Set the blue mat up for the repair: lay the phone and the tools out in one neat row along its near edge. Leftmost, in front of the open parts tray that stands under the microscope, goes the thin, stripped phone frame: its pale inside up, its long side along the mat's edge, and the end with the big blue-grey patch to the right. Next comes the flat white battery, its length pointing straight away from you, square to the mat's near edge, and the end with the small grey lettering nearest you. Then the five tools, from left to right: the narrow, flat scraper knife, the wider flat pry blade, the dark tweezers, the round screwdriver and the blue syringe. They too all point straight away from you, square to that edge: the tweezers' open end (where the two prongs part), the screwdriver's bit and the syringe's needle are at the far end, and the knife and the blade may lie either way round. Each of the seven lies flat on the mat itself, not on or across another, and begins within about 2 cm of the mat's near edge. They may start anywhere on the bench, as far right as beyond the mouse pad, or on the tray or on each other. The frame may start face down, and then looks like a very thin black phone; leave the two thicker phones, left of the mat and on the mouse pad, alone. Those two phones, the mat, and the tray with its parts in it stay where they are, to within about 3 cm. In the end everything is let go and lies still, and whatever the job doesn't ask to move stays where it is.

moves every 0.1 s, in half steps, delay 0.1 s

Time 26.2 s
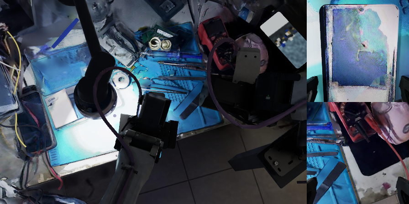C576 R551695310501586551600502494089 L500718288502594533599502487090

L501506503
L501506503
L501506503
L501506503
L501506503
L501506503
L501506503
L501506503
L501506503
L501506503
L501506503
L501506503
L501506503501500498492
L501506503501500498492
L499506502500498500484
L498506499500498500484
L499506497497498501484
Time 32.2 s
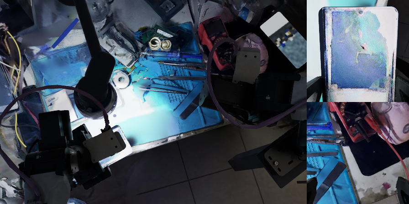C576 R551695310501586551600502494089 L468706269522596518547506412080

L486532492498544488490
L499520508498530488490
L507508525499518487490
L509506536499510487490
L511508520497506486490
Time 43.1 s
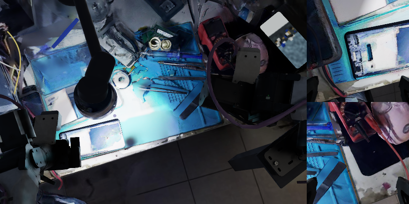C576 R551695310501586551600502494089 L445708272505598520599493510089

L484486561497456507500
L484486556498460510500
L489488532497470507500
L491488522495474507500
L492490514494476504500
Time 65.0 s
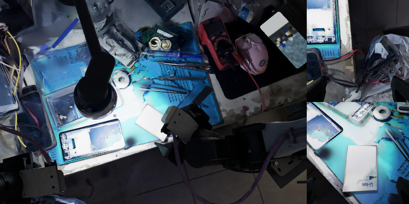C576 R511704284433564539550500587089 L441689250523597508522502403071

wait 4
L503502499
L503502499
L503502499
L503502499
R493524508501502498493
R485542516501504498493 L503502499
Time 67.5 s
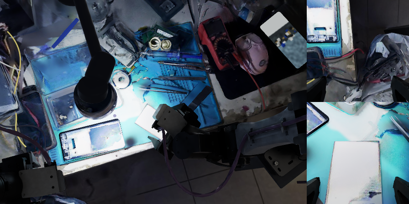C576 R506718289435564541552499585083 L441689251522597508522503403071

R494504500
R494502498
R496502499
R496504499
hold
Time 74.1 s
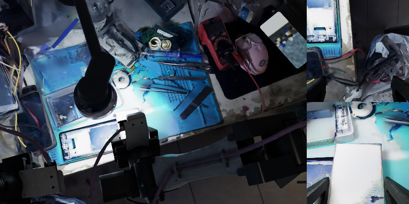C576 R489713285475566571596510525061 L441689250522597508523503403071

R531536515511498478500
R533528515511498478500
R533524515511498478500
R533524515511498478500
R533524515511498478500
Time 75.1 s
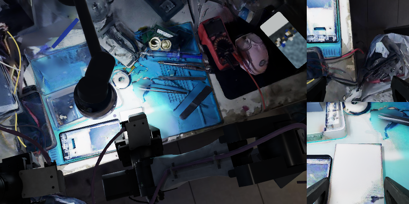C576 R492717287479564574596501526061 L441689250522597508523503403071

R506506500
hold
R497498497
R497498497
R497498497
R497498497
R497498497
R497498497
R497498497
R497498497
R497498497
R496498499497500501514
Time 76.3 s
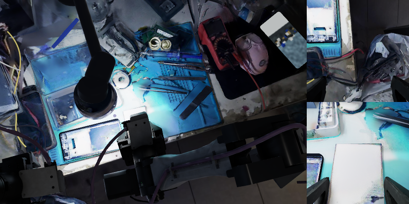C576 R493718287481564575596498526061 L441689250522597508523503403071

R496500499499500504510
R496500499499500504506
R493500497
R494500498
R494500498
R489486496497500507500
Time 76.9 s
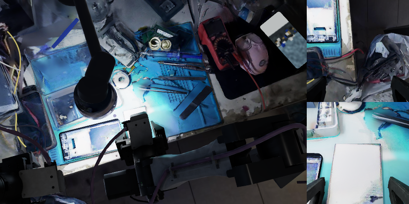C576 R493718287481564575596498526071 L441689250522597508523503403071

R484470496496500509500
R490466498497500507500
R493460497498500506500
R496460499500500504500
R499462497502500501500
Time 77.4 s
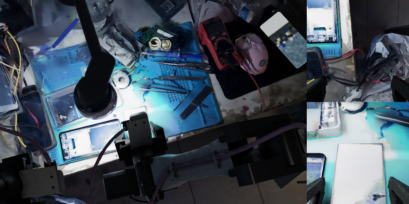C576 R492717287480565573596500526071 L441689250522597508523503403071

R506464485
R513466473
R522466451
R527464427
R525466439
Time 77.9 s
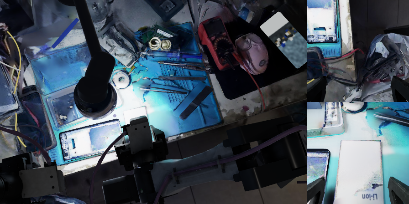C576 R493714280480565573596500527071 L441689250522597508523503403071

R525470482496490499500
R530476527490478492500
R531472551487466490500
R512464550481458493500
R498466538481450494500
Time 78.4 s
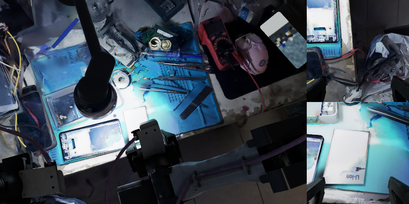C576 R501710283475571566593498538071 L441689250522597508523503403071

R496476531481444493500
R501482530483442489500
R501482530483442489500
R499478530483442489500
R502478527484440487500
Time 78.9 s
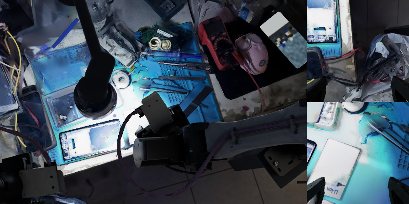C576 R503707292465580549581498559071 L441689250522597508523503403071

R507480526486440486500
R511482526487438484500
R516484526488438482500
R518486525489438480500
R519482523489438478500
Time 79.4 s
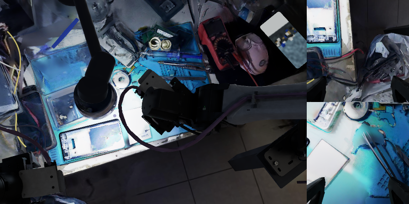C576 R506705301462587530560498580071 L441689250522597508523503403071

R514474523489438480500
R512472524490438481500
R518478525491440479500
R518494509492452482500
R520502504493456480500
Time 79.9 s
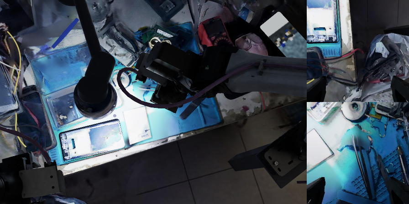C576 R508699311466593514532497595071 L441689250522597508523503403071

R520504504493460480500
R515498510494462483500
R511496509494470487500
R511506500495480491500
R506514490496486494500
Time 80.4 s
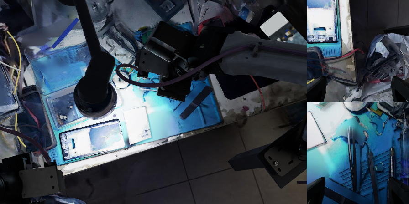C576 R511699314472596508515496599071 L441689250522597508523503403071

R502520490495490496500
R499524491495494496500
R499528491494494498500
R499524491
R499518491
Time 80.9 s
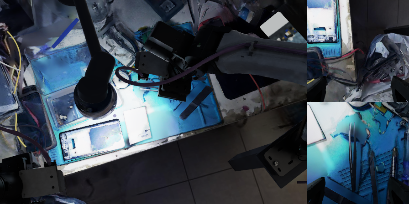C576 R511702314474596506512497599071 L441689250522597508523503403071

R499516491
R501514492
R501514492
R504514491
R503512493
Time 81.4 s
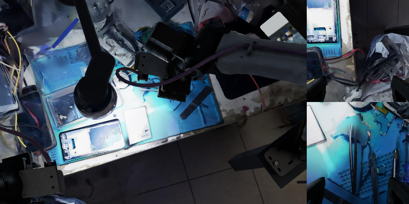C576 R510702313473596506511497599071 L441689250522597508523503403071

R502508494
hold
hold
hold
hold
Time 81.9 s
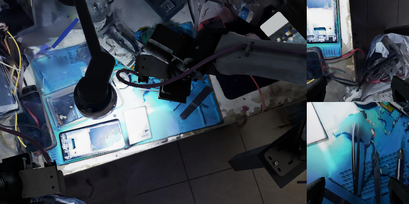C576 R511704313474596504510499599071 L441689250522597508523503403071

R498524499501502498494
R496544499501504498494
R494556498501504498488
R493540501502504501488
R488528504505504504488
R484520507504504506488
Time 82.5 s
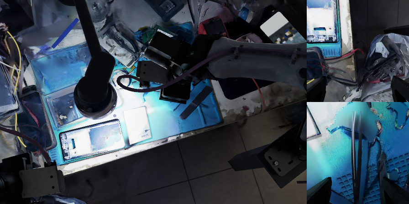C576 R511712312476597503510500599053 L441689250522597508523503403071

R487522506505504504488
R490522504504504501488
R492518503502504501490
R490516503504504501494
R492516503
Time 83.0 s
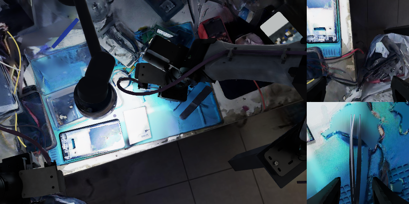C576 R510717313474597503510499599034 L441689250522597508523503403071

R495518502
R495512502
R497506503
R497502503
hold
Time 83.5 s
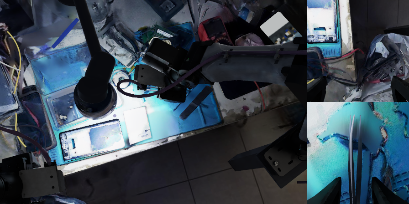C576 R509719313474596504510499599034 L441689250522597508523503403071

hold
hold
hold
hold
hold
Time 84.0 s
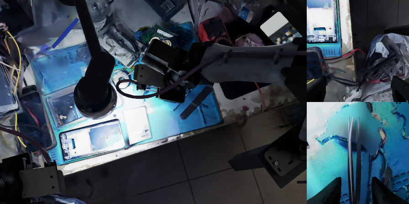C576 R509719313474596505511498599034 L441689250522597508523503403071

hold
R500500500500500500495
R500500500498500499495
R500500500500500500490
R501500503500500500490
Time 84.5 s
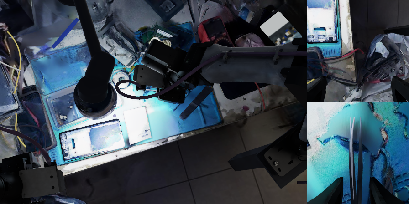C576 R509719312474596504511499599026 L441689250522597508523503403071

R500500504500502500490
R500500504500502500490
R500500504500500500491
R501500503500500500493
R499500502500500500494
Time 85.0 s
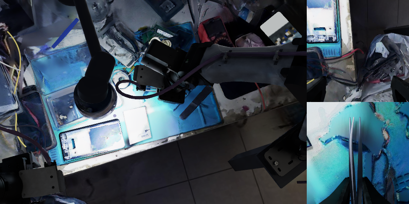C576 R509719312474596504512499599013 L441689250522597508523503403071

R499500502500500500495
R499500502500500500495
R500484500500500500505
R500468500
R499450502
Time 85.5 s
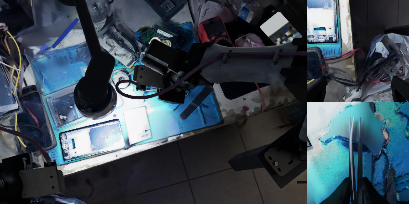C576 R509719312474597504512499599013 L441689250522597508523503403071

R497432501
R493436501
R494446500501498507500
R494458500501498507500
R494466500501500507500
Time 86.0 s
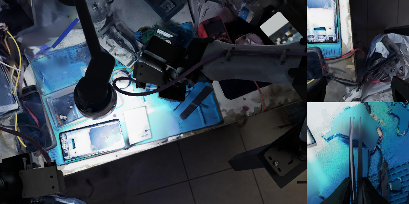C576 R510715312476597504512499599013 L441689250522597508523503403071

R491466501501500507500
R489464500501500507500
R489468500501498507500
R491476501501498507500
R496490499
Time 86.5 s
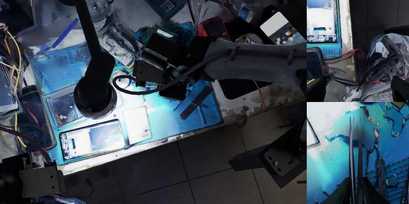C576 R509711313475597505512498599013 L441689250522597508523503403071

hold
R500504496
R501504498
R501504498
R501504498
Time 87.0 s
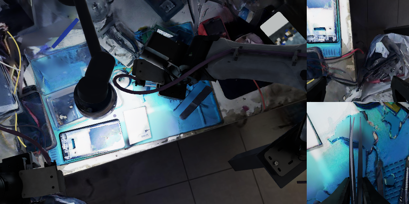C576 R509710313473596505512498599013 L441689250522597508523503403071

R501504498
R501504498
R503504499
R502504501
R503504499
R517500474512504487500
R528494451524508477500
R530494458513552484500
R526492478497596497500
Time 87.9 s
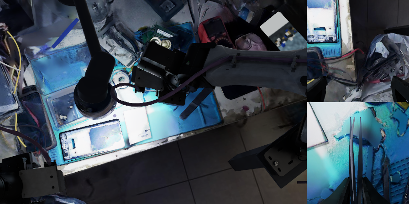C576 R509710305479597510511492599013 L441689250522597508523503403071

R522494509485634509500
R520498521481652514500
R514498514478658517500
R511496511477660519500
R522500489497622507500
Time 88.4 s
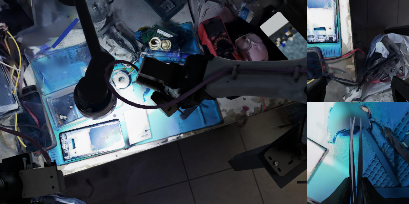C576 R511710305482598513574505567013 L441689250522597508523503403071

R529504475515584495500
R533506470523550486500
R530518484520530489500
R529528507515524491500
R525528519511518494500
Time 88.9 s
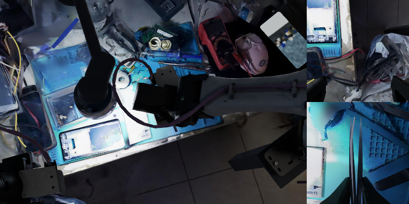C576 R514711299490597521595503532013 L441689250522597508523503403071

R514528519510512496500
R509530516510510497500
R509534516509508495500
R509530515509508495500
R509528515508506497500
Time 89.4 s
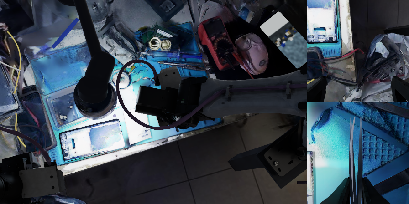C576 R514714299491597522596502530013 L441689250522597508523503403071

R509528515508506497500
R510530513508506497500
R509524515507506494500
R510520513507506494500
R510514513507506494500
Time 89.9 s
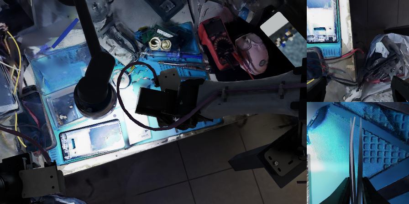C576 R514717299491597522596502529013 L441689250522597508523503403071

R509512515508506497500
R509512515508506497500
R509512515508506497500
R511512511506506496500
R510510508504504495500
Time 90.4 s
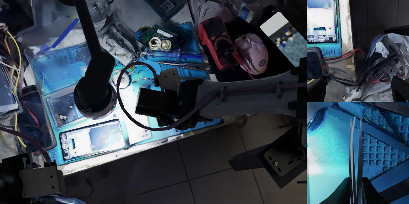C576 R515718300491597524596501528013 L441689250522597508523503403071

R505504504
hold
hold
hold
hold
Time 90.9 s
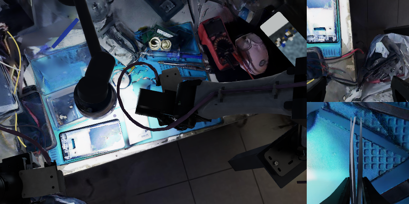C576 R516718301493596526596500527013 L441689250522597508523503403071

R501498498500500500531
R500498500500500500531
R500498500500500500519
hold
hold
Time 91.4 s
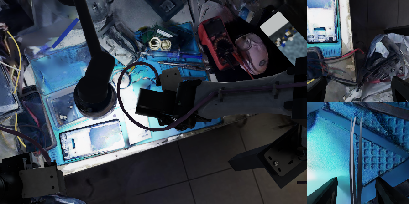C576 R516718301493596526596500527042 L441689250522597508523503403071

hold
R491484501500500504500
R481468503501500509500
R480450503502500512500
R475434503502500512500
R502428494500502496500
R532430485499506476500
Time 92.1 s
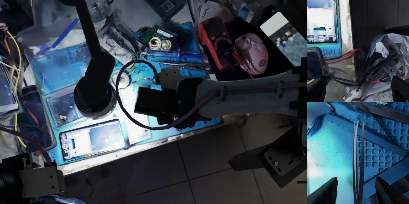C576 R514715301493596526596500526042 L441689250522597508523503403071

R538450485499504476500
R549456481499506470500
R551458475501508466500
R535464482497466464500
R524480488494424461500
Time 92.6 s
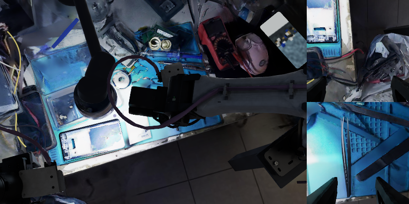C576 R519704299507596526596486525042 L441689250522597508523503403071

R524496494489388457500
R517498496486368455500
R508498497485358457500
R503498497482354458500
R501498496482352458500
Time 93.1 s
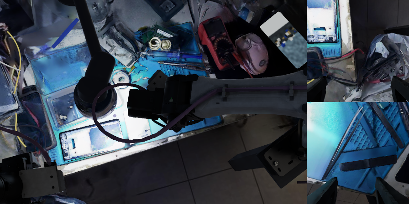C576 R521704298512596526559472576042 L441689250522597508523503403071

R500498496480350458500
R500498496480350458500
R500500494480350458500
R498500495480350458500
R499500493479350457500
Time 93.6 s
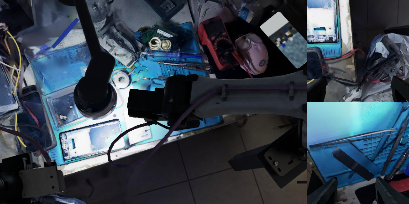C576 R521704298512596527474477594042 L441689250522597508523503403071

R510486485480392458500
R522470477484434459500
R521478480490466470500
R521494485494482478500
R523512490493490484500
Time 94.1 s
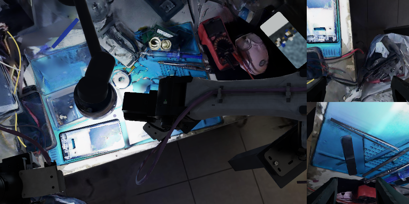C576 R522701297517595527428493569042 L441689250522597508523503403071

R516518491494492489500
R514522493495494491500
R512520492495494491500
R509516493494494493500
R505512493495496496500
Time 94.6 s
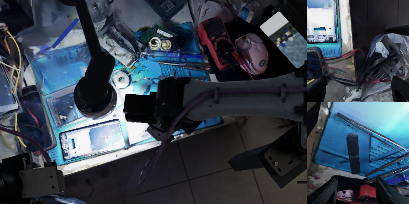C576 R524703296520594527427496568042 L441689250522597508523503403071

R505510493495496496500
R505508493495496496500
R507508494495496496500
R507508494495496496500
R505506493
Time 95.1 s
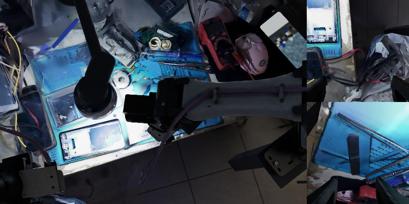C576 R524704296521594527426497568042 L441689250522597508523503403071

R502504494
R500502496
hold
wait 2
R503526503
R507546505
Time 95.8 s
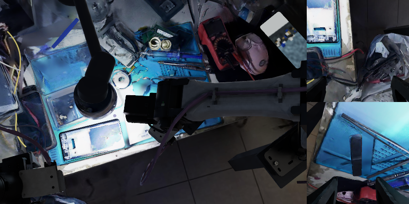C576 R525705296521594526425499567042 L441689250522597508523503403071

R508558507
R501546507
R493536508
R490530509501500507500
R493528508
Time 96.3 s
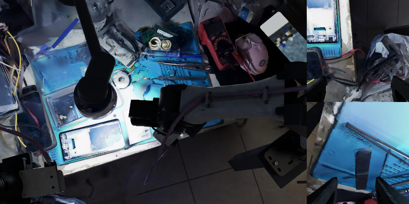C576 R527714296523594525425500566042 L441689250522597508523503403071

R494524509
R494520509
R496518509
R497518507
R500518506
